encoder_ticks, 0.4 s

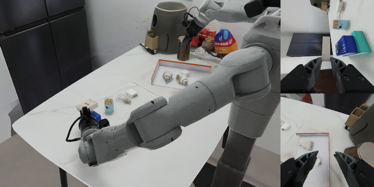R joints -52 -14 52 -96 69 59 12, 483 -376 166, 47 17 -87, 34 -94 0, 52. L joints 22 -27 27 -62 15 -25 46, 557 336 114, 82 -55 -13, -11 6 -99, 22. Camera -123 860 817, 48 -65 -59, -80 -59 0
1453,1884,2635,955,2828,2719,2182,52,2303,1737,2352,1338,2223,1762,2571,22

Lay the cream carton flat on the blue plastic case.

1453,1884,2635,955,2828,2719,2182,53,2349,1685,2359,1416,2218,1753,2611,54
